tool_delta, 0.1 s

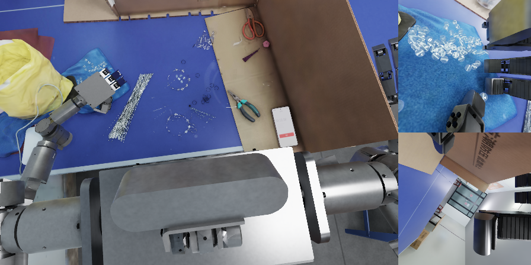R 470 565 258, -12 34 93, 3 94 -34, 124, tips -60 -28 152, -103 -170 146, -78 -190 142, -5 -90 64. L -361 901 346, -15 96 25, 45 -16 88, 15, tips -57 95 115, -56 113 112, -32 136 121, -11 105 32. Camera 910, 0 99 17, 100 0 0

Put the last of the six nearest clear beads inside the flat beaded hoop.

R500500500500500500500i500500500m500500500 L499498502500500500502t500500500r500500500
